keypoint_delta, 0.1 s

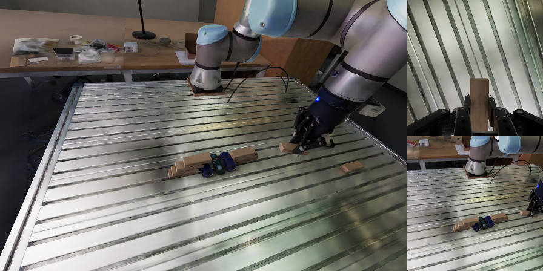R 291 305 282, -1 100 1, -5 1 -100, 25. Camera 415, 9 72 69, 99 -12 0

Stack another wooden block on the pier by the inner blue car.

R431498494494500474505500522
